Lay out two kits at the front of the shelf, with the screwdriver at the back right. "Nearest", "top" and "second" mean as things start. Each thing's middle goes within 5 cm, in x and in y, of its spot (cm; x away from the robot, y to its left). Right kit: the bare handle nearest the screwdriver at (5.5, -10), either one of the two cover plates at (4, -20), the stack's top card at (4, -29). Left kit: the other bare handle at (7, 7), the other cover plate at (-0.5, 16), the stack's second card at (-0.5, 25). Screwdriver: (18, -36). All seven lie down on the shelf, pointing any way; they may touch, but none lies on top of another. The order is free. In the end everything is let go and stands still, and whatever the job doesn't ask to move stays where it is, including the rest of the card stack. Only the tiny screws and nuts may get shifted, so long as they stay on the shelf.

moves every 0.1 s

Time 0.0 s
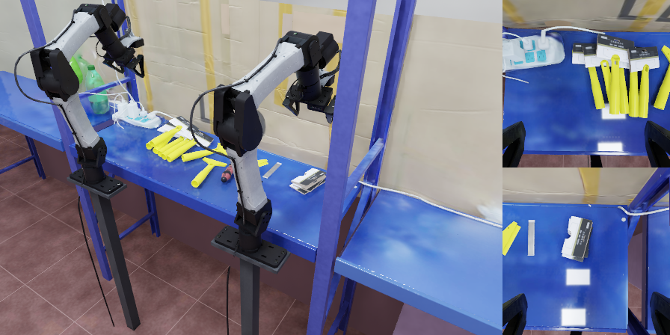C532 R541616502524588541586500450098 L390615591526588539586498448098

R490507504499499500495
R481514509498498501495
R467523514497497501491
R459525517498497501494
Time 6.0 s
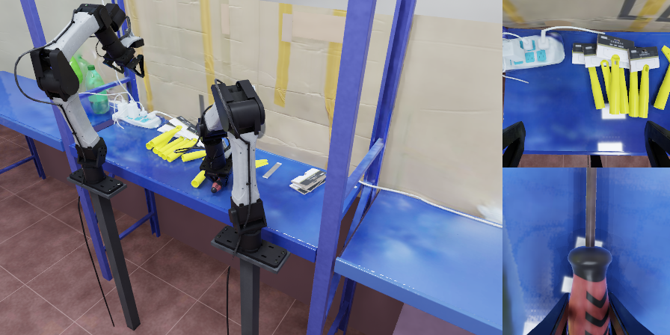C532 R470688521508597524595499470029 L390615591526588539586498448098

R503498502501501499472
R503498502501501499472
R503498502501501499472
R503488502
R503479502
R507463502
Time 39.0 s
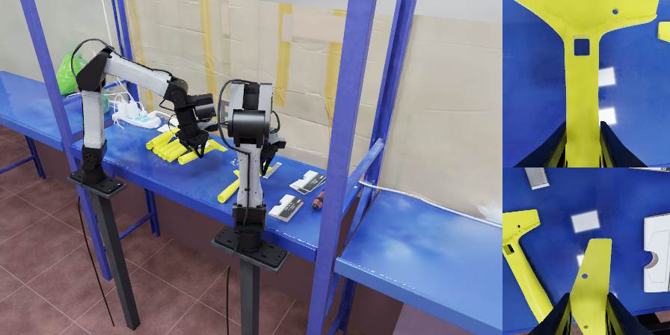C532 R503669506505600502576498435029 L451672540515597518579499439026

R503545479503477500500 L495546498501482501500
R501548499503483500500 L497543503501489501500
R501544510504489500500 L499537504501493500500
R501533518506494500500 L500530503501497500500
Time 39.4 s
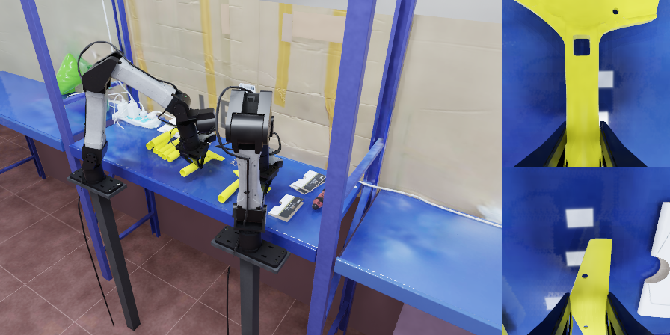C532 R503683499504600501585497447029 L450683539512597520586500448026

R501527518505497500500 L499526503
R501517515504498500500 L498521503
R501510512503499501500 L496517503
R500506509502499501514 L494515502501499503517
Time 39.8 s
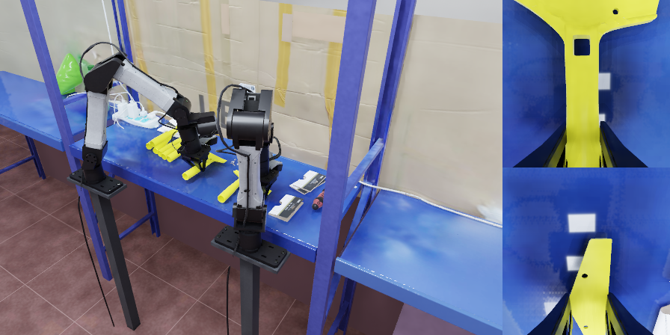C532 R503687502505600505586499449031 L451685539514597520586498449028

R500506506501500501514 L492514502501499504517
R499506504500500501510 L491514502501499504511
R499506503 L491514502501499504500
R499506502 L491514502501500504500
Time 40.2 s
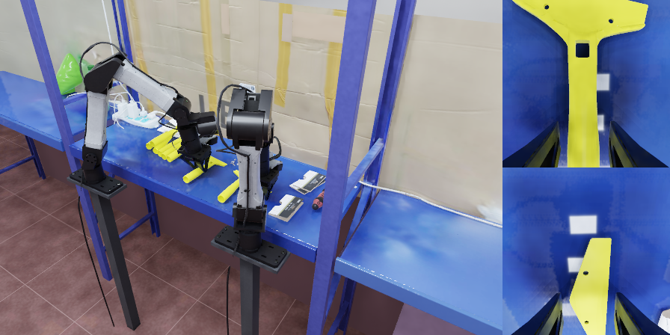C532 R504687502504600506586499449043 L452685540515597520586497449042

R499506502 L491514502501500504500
R499494502 L490502502501500505500
R500482502 L490491502501500505500
R500463503499501500500 L491472502501500504500
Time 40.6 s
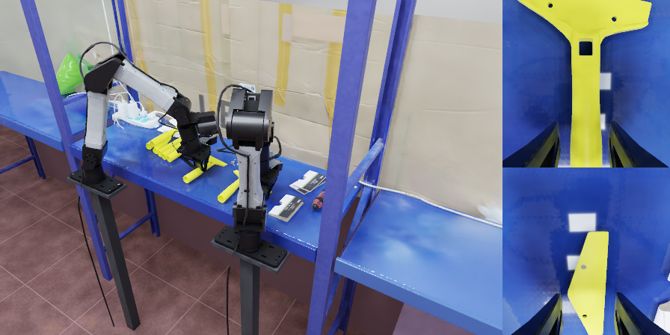C532 R503685502504600505586499449043 L451684540513597520586499449042

R500448506501502500500 L493456502502500503500
R498445520500508500500 L489439505503500501500
R496449530497515501500 L482432508504500502500
R493474548495520502500 L464435519505500503506
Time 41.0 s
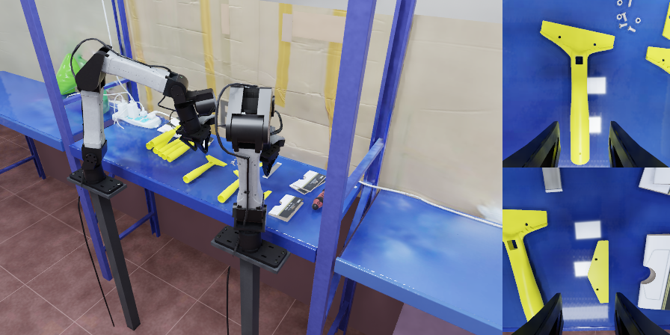C532 R504666511505599510582502442043 L453663540519596522586494449043

R491497560493522502500 L451442529506500504506
R490514566493523502505 L437454540507501506512
R490517572495524501505 L432461547507501506509
R491519568498523500505 L433467548507503505514
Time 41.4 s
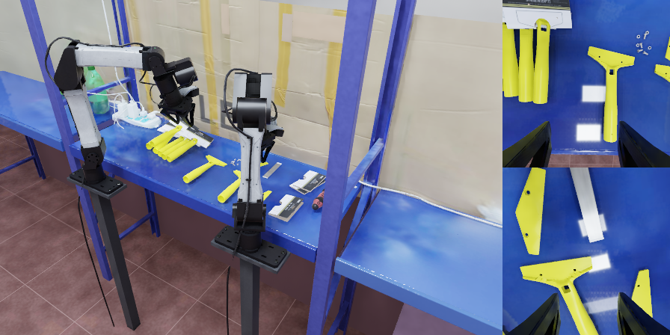C532 R501668533504600504569500427048 L438644553522593528588493453058

R492522562499522500500 L433472547506504505509
R494531543498518500500 L434476544505506506513
R496537531498515500500 L436477542504507506509
R497535519498510500500 L440476539503509505514
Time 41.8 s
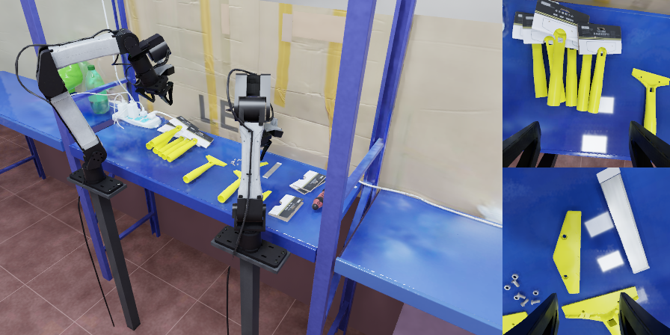C532 R501676546504600501556499417049 L416632571521591536590496457075

R497530517500506499500 L445471538503510503509
R497519515501503499500 L452470534503511502513
R497513513 L458473531502512501509
R497511510 L467480524501513501513
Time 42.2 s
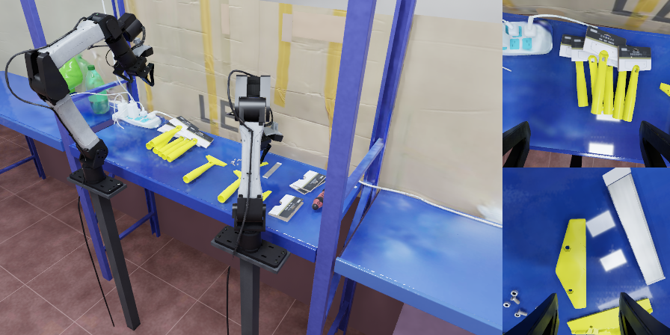C532 R500680548504600501553499415049 L397620585521588542591498458092

R498511509 L474485522500513501508
R498511509 L484492516499513501500
R498510508 L488495514498511500500
R497511508 L496499507498510499500
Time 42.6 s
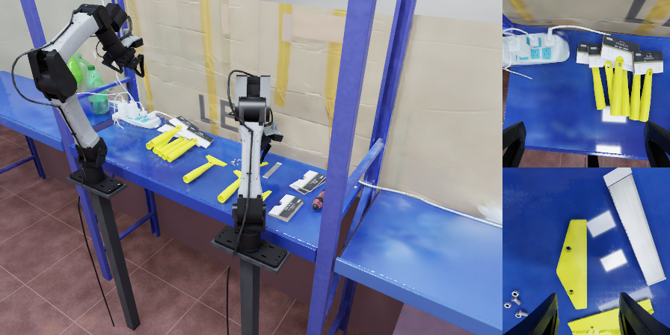C532 R500680548504600502553499415049 L389615591522588543589500454098

R497510508 L502502504498508499500
R498510508 L506505501498507499500
R498511508 L505504501498505499500
R498510508 L505504502498504499500
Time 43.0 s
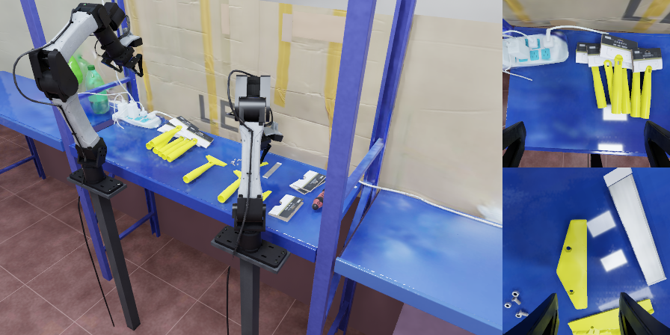C532 R500680548504600502553499415049 L389614590523588541587500451098

R497510508 L505504503499503499500
R498510508 L505504504499503499500
R498510508 L504504504499503499500
R498510508 L504504504499503499500
R498510508 L504504504499503499500
R497510508 L505504504499503499500
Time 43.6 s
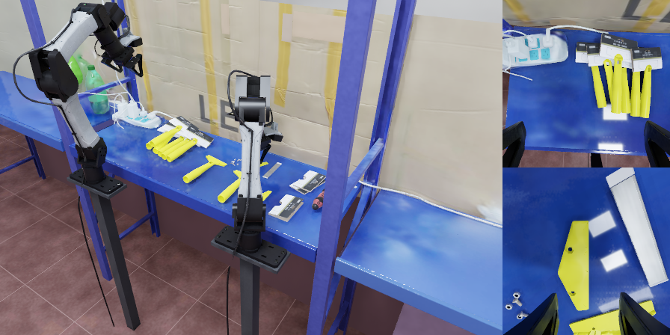C532 R500681548504600501553499415049 L389614590523588541587500451098

R498509506 L505504504499503499500
R499505504 L505504504499503499500
R500502503 L504504504499503499500
R501502503 L504504504499503499500
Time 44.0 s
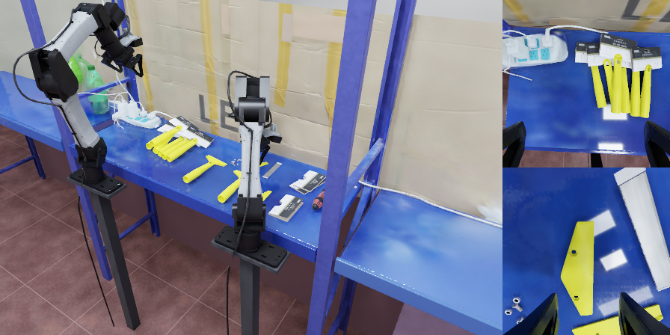C532 R500682549504600501553499415049 L389615590524588541587500450098

R501502503 L504504503499503499500
R501502503 L504503503
R501502503 L504503503
R501502503 L503503503
